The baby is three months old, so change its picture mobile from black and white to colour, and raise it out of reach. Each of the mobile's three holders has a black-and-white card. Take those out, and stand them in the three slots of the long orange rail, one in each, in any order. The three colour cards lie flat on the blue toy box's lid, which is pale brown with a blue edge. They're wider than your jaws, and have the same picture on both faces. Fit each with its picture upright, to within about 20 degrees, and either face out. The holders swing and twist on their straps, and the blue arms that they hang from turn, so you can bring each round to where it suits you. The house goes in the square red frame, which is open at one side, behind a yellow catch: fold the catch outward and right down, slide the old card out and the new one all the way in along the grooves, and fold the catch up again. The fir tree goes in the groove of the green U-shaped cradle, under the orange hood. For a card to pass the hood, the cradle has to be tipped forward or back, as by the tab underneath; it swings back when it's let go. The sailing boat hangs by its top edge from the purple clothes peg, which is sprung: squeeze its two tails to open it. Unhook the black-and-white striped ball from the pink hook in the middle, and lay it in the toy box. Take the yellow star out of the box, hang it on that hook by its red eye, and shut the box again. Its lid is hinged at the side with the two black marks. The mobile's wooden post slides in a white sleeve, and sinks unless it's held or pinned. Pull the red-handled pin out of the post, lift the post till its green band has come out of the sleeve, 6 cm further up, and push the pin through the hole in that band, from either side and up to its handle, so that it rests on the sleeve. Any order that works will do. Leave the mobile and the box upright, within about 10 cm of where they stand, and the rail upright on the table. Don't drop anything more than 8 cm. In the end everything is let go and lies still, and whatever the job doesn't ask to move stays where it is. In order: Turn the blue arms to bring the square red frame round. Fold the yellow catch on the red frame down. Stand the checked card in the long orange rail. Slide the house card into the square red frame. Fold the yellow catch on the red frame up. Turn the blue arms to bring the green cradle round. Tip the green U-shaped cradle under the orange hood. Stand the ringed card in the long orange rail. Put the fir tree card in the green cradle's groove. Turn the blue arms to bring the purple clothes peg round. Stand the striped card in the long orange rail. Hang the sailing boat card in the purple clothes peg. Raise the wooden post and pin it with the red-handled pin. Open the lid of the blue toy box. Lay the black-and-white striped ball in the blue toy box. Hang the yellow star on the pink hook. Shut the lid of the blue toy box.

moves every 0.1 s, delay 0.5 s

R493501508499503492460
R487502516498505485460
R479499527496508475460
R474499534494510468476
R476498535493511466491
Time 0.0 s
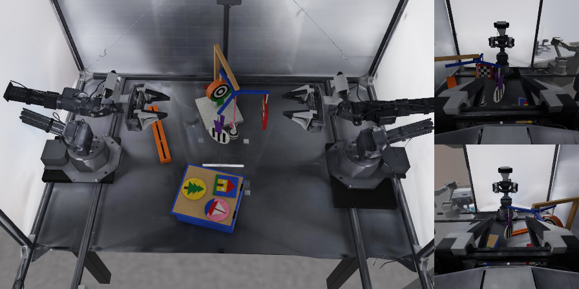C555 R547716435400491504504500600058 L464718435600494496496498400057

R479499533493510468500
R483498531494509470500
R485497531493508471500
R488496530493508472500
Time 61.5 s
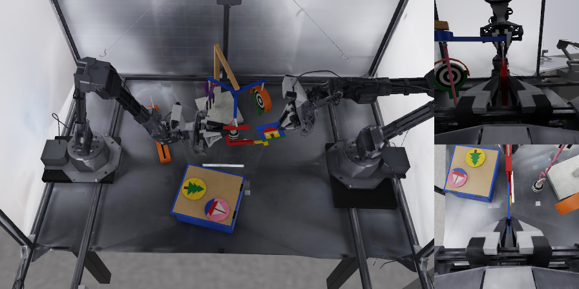C555 R545740431439579498504505600004 L510745433597476493493500400010

R493490500
R493490500
R493490500
R493491500
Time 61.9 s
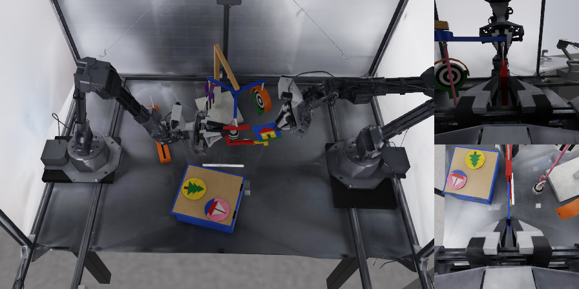C555 R543741431439579498504505600004 L510745433597476493493500400010

R494491500
R494491500
R493490500
R494491500
R494491500
R493490500
R494491500
R494491500
R493490500
R494491500
R493490500
R494491500
R494491500
R494491500501501504497
R494492499502502506497
R494492498502502505497
R496494496501500503497
R497495498
R496494498
R497495498
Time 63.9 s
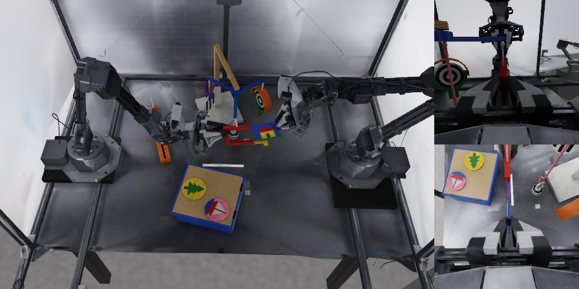C555 R542740432437578500506505600004 L510745433597476493493500400010

R497495498
R497495498
R497495498
R497495498
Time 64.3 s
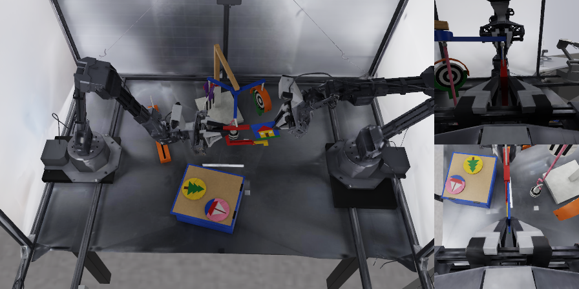C555 R542740431436577501506504600004 L510745433597476493493500400010

R497495498
R497495499
R497496499
R497496499
R498496499
R498496500
R498497500
R499497500
R499497500
R498497500
R498497500
R498497500
R499497500
R499497500
R498497500
R498497500
R498497500
R500499499
R502502499
R504505498500501499497
R504507499
R503505499
R502504500
R502503500
R502503500
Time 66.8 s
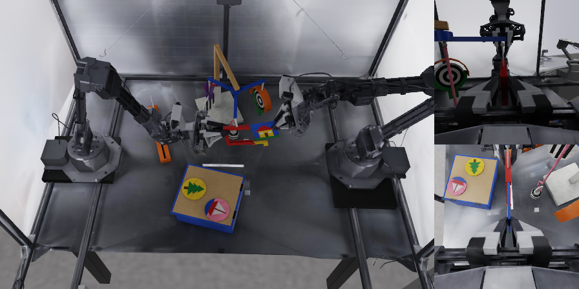C555 R542740431435576501507504600004 L510745433597476493493500400010

R501503500
R501503500
R501503500
R502503500
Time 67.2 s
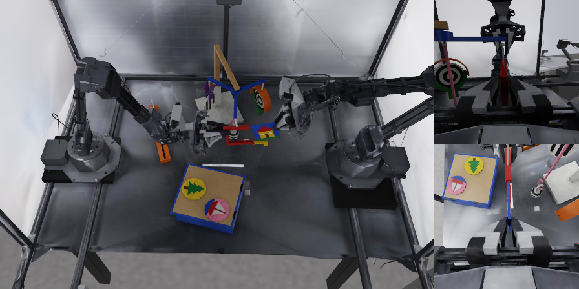C555 R542740431436577502507504600004 L510745433597476493493500400010

R502503500
R502503500
R501503500
R501503500
hold
hold
R502502500
R503504500
R502503500
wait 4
R497500500
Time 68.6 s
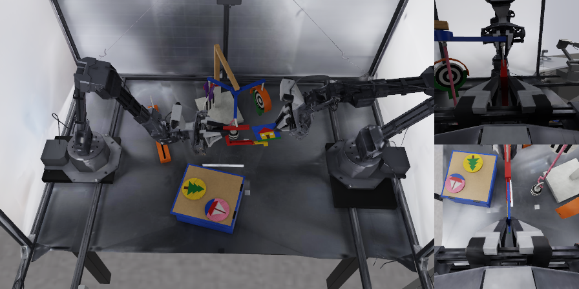C555 R543742431437577502507504600004 L510745433597476493493500400010

R495500501
R493499501
R492498501
R491496501
R491495502
R490495502501500503497
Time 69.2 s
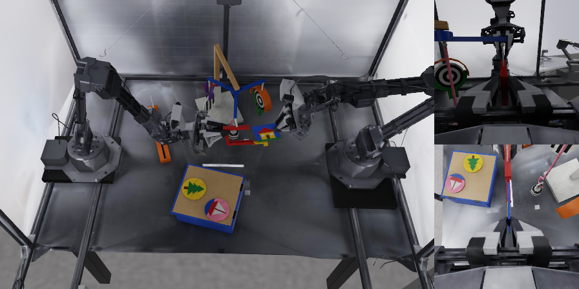C555 R543742431436577502507504600004 L510745433597476493493500400010

R489497502501500505497
R489499502501500507497
R491502501500501507497
R492502501500501507497
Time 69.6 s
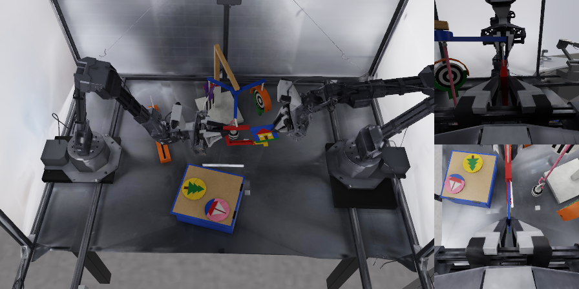C555 R541742430437578501507504600004 L510745433597476493493500400010

R494501501501500505497
R496499500
R498498500
R498498500
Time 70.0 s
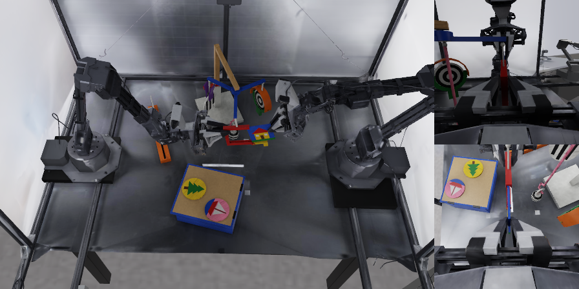C555 R538743431433574502507503600004 L510745433597476493493500400010

R498498500
R498498500
R499498500
R499498500
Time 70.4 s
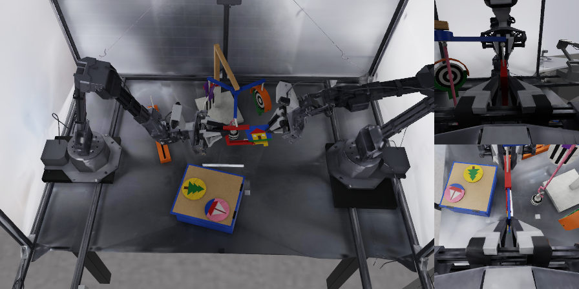C555 R537744431430572503507503600004 L510745433597476493493500400010

R498498500
R499498500
R499498500
R498498500
hold
R494501500500500503497
R489504501500500507497
R485504501500500507497
R483504501500500505497
R482503502
R480502502
R486500502
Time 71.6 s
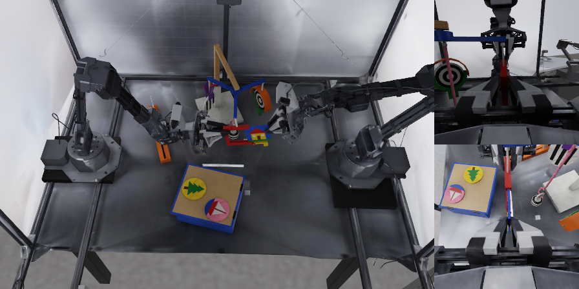C555 R536744431428569503507503600004 L510745433597476493493500400010

R487499502
R486499502
R485499502
R489497502
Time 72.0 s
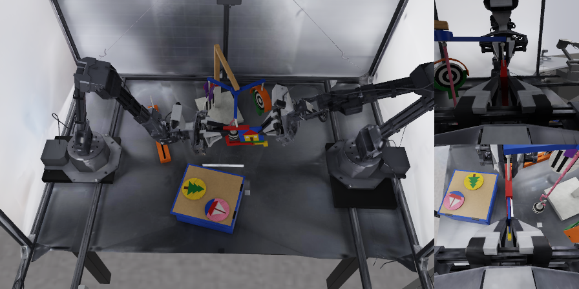C555 R530746431425566503507504600004 L510745433597477493493500400010

R491497502
R491497502
R489498502
R488497502
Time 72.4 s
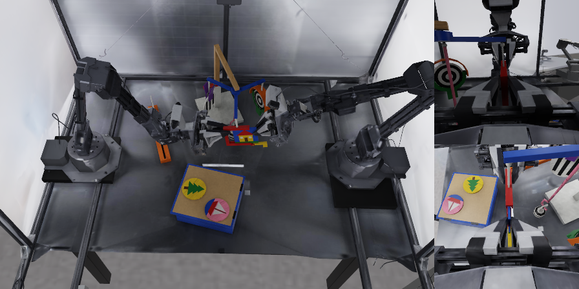C555 R526747431425566503507504600004 L510745433597477493493500400010

R490497502
R494496502
R496496502
R496496502
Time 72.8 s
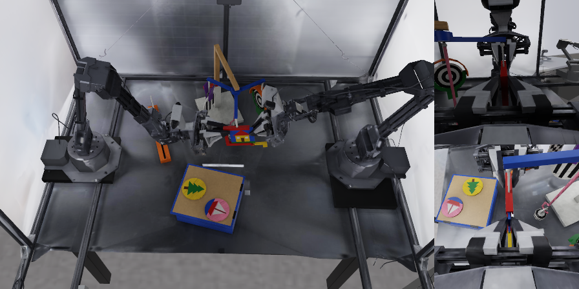C555 R524748431425566503507504600004 L510745433597476493493500400010

R496496502
R496496501
R496496501
R496496502
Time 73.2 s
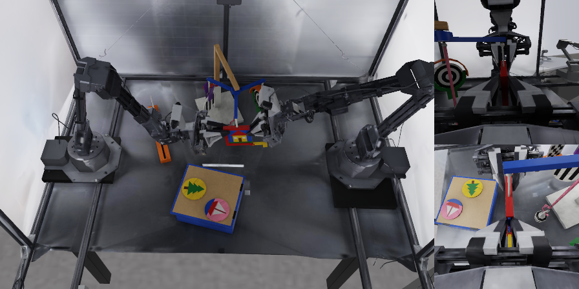C555 R523748431425566503507504600004 L510745433597476493493500400010

R496496502
R496496502
R496496501
R496496501
R496496502
R496496502
R496498502
R496499500501498501497
R496499500
R496499501
R497499501
R497499500
R497499501
R497499501
R497499501
